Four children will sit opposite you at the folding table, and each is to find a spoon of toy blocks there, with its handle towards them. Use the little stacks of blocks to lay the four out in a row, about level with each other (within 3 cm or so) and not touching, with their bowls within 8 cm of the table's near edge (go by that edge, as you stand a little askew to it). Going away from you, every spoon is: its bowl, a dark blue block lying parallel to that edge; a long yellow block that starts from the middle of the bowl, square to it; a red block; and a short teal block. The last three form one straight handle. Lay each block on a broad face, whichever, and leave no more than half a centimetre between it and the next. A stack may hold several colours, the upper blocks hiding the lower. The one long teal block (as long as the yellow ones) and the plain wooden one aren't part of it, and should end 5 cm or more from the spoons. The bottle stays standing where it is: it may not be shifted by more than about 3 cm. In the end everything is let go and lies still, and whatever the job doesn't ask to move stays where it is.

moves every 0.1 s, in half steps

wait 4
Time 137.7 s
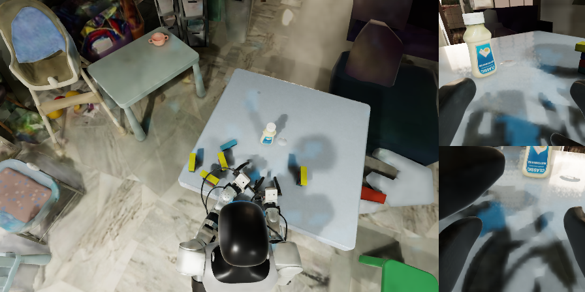C562 R544750345494514599600496506078e546734253 L534736351575501566566509425077e478731279

L502496499e499500503
L510486497505502497500e493498508
L520474495508506494500e487494518
L525466492509508491500e480488528
L525470487506510490500e474486533
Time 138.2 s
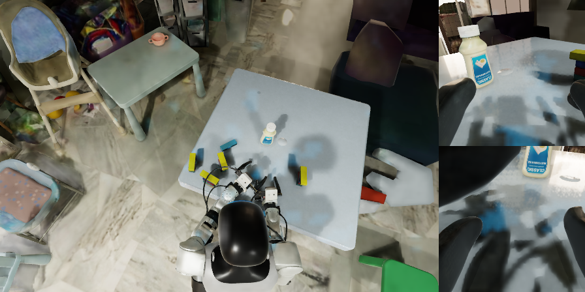C562 R544750345494514599600496506078e546734253 L537732350577497564564513424077e476730282

L522480487503508492500e471482535
L512494489499504494500e471478537
L499510498493498499500e471476535
L485524505489494501500e471476532
L477528512488492504500e475478526
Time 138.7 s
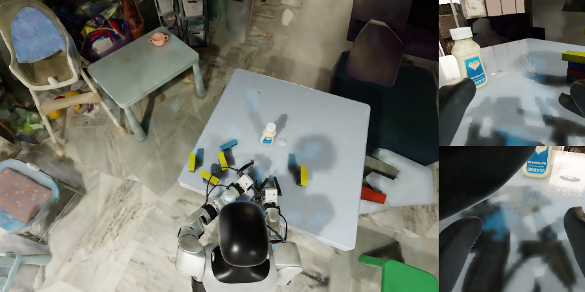C562 R544750345494514599600496506078e546734253 L538733348578498562562512423077e469725290

L472526516490490503500e481482521
L475518517492490502500e488488513
L483506515496492500500e495494507
L490496512499494498500
L493492513
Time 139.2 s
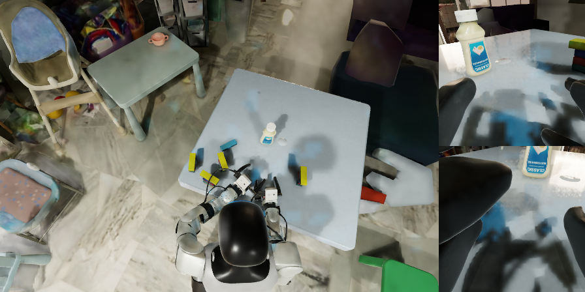C562 R544750345494514599600496506078e546734253 L535737349576502565564510424077e467723292

L493490513
L493490513
L493492513
L493490513
L493492513
L493492513
L493490513
L493490513
L493490513
L493490513
L493490513
L493490513
L493490513
L495490512
L494492510
L495494507
L495494507
L495494507
L496494506
L496494506
L496494506
L496494506
L496494506
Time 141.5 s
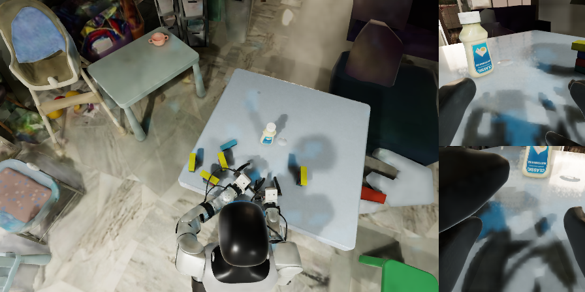C562 R544750345494514599600496506078e547734253 L534737350576501566565510425077e466723292

L497496504
R503494501498500501500 L497480504
R504488503496500500500 L499464503
R519478515478500500500 L481448507490484507500
R533474526461500502500 L468442512480468514500
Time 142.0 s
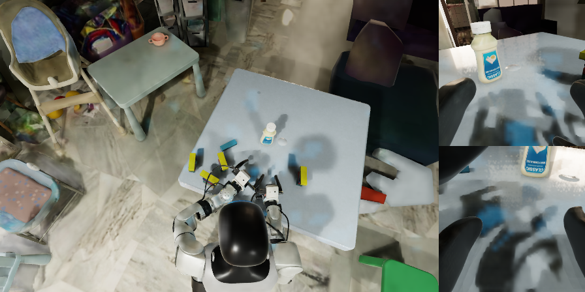C562 R546748347495521598600495507078e548734256 L531730352570504571570510430077e464721294

R548474534445502501500 L440456519463442521500
R555482533437504503500 L422474523450424525500
R549492522441504503500 L399500531437410521500
R540504509448504504500 L386514535430400517500
R523512497468504503500 L388528532429402506500
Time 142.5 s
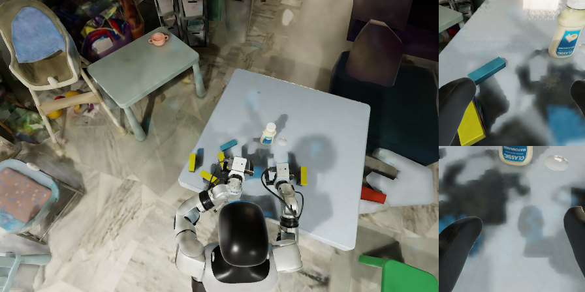C562 R555743355497555584600497506078e556731276 L512726359515544588598502482077e466715300

R513512494484504504500 L388536532433406500500
R504506496495502503500 L411538523448426495500
L436534514461446493500
L465522506479470495500
R504496503 L484510504492488497500
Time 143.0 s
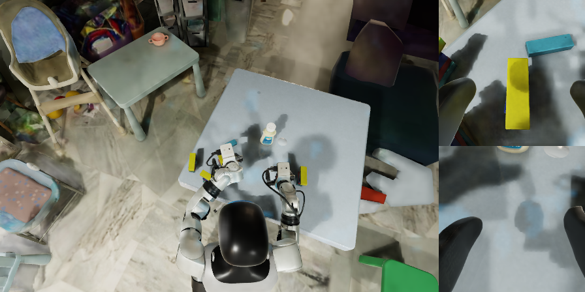C562 R556744354497559581600498505078e557730278 L497732363480570569596501527077e474710303

R504496503
R501496502
R501496502
R502496504
R502496504
R502496504
R501496502
R502494504
R502494504
R501496502
R501496502
R501496502
R501496502
R501496502
R501496502
R501496502
R501496502
R501496502
R501496502
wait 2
L500512500
L501524502
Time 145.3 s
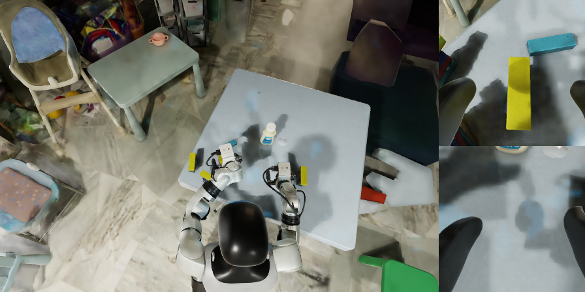C562 R556744354497559581600498505078e557730278 L496733363480570569596501527077e474711303

L497540504498498501470
L497548504498498501470
L499546503500500500482
L500540504
L502522504503500501460
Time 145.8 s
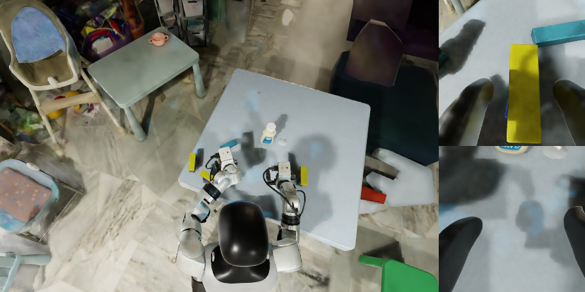C562 R556744354497559581600498505078e557730278 L495742364480570568596501528041e474713301

L503510501501500502460
L504504498500500500466
L504504498500500500474
L504504498500500500474
L504502498500502500474
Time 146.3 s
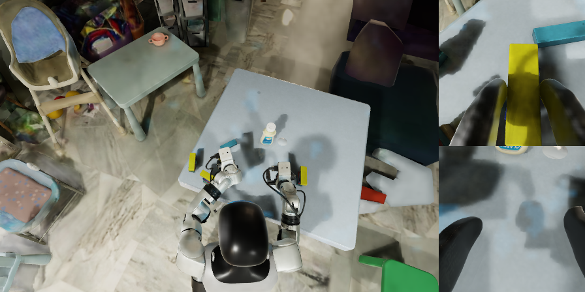C562 R556744354497559581600498505078e557730278 L495743364479570568596501528026e474713301

L504502498
L505502497
L505502497
L504502498
L509488496
L513472496
L543470487499508498490
L571476480501514497490
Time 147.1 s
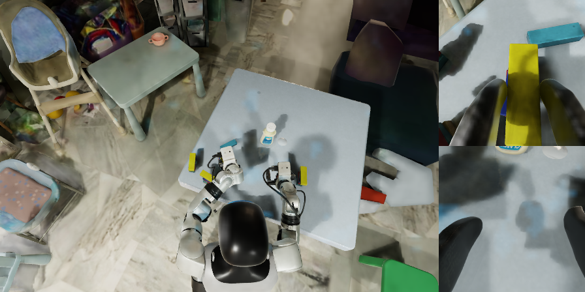C562 R556744354497559581600498505078e557730278 L499739363481570569597502525026e474713301

L583502456501532497490
L579520440502546499490
L563534417502568499490
L545538406502582499490
L526532413502576499490
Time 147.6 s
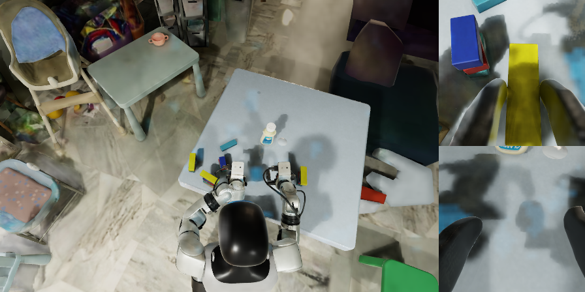C562 R556744354497559581600498505078e557730278 L511746349509570570599502485026e469719296

L526524422501568497490
L519512453501540497490
L512504476499518498490
L510498493
L505500497
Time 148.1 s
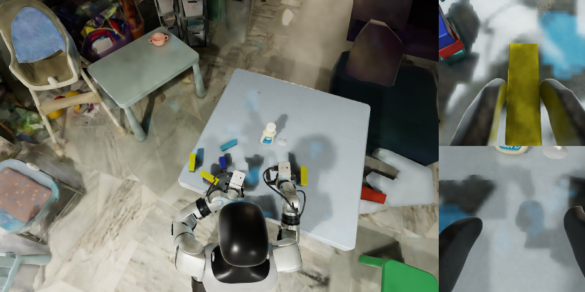C562 R556744354497559581600498505078e557730278 L513749342525571566593502463026e462720294

L505498497
L505498497
L505498497
L505498497
L505498497
L505498497
L504498498
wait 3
L503506501
L503512501500500496490
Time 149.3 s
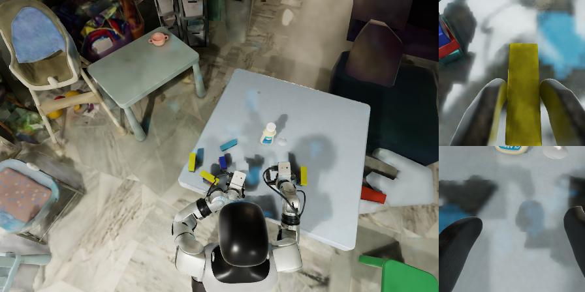C562 R556744354497559581600498505078e557730278 L514749342526571566593501462026e462721294

L502522504
L499528503
L497526504
L498522501
L498516501
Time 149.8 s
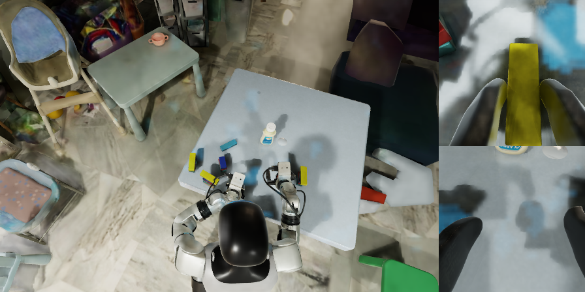C562 R556744354497559581600498505078e557730278 L514753342527570566593500462026e462722292

L500514500
L500508500501498502516
L500506500500498500516
L499488498500500500513
L497472499
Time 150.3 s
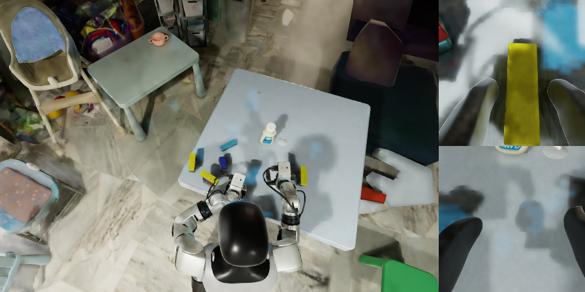C562 R556744354497559581600498505078e557730279 L515753342527570566593500462040e462722292

L497444499
L495426503
R482498496498498501500 L469414505512496496500
R464496491494496501500 L442412505521494492500
R424492487487494500500 L404420510528492488500
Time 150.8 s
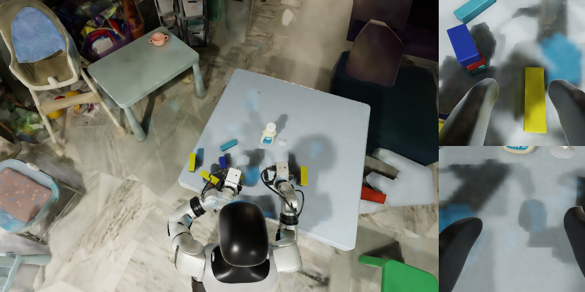C562 R552743353495560580600500506078e554730281 L507737343527564572594501465040e455718293

R394490481480492496500 L385430511531492487500
R369490485472488494483 L362450515526488489506
R353490489468484494483e457466566 L355458519522488491506
R330490500464478500478 L352478523507488496505
R327492511462478501486 L355492524496488500500
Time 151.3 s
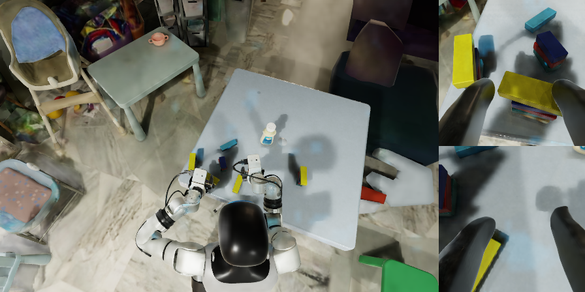C562 R522739355490573568599500515053e541723294 L475732345522556580596502473046e434709278

R361500525466484495492 L373512524485488501500
R386506535470490490500 L386530519479486502500
R419510530477494489500 L424544514483490502500
R440512523482496491500 L448552508487492502500
R471512510489498496500 L470548504495496503500
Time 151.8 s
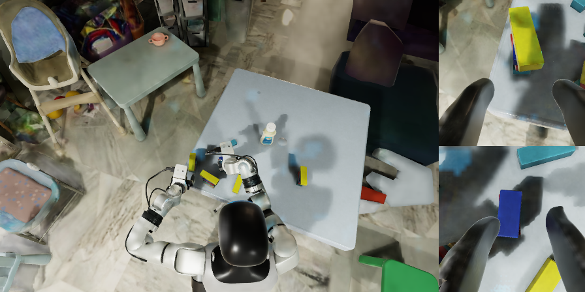C562 R500737362488584553597499522048e530706306 L458740347518565574597499478047e430704274

R488510504 L479542502
R496504500 L486522503
L486510503
L487502502
L487500502
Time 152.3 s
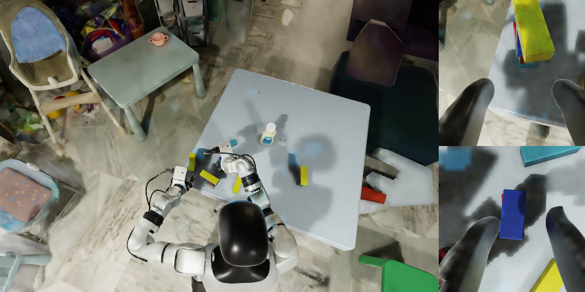C562 R499739362488585552597500523048e529704306 L457744347518566573597499478047e430705273

L489502501
L489500501
L487500502
L489500501
L489500501
L487502502
L489500501
L489500501
L487500502
L489500501
L489500501
L487500502
L489500501
L489500501
L487500502
L489500501
L489500501
L487500502
L489500501
L489500501
L487500502
R498510501499504498500 L489500501
R497520504499506498500 L489500501
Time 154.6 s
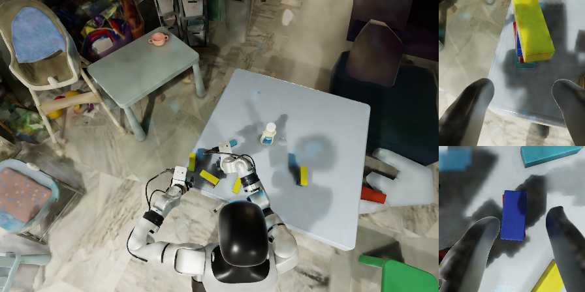C562 R499739362489585552598499522048e528704306 L457744347518566573597499478047e430705273

R496532504500510500500 L487500502
R497540508502514499500 L489500501
R498540505500512500500 L487500502
R502538504499508498500 L487500502
R503526501499504498460 L487500502
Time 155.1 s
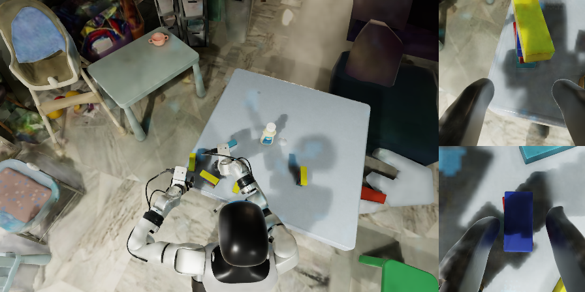C562 R497745363493584554599499515041e527705305 L457744347518566573597499478047e430705273

R504516498499502498460 L487500502
R504510498499502498466 L487500502
R503508496497500499475 L489500501
R504510496497500499475 L494500501
R504510496497500499475 L496498502
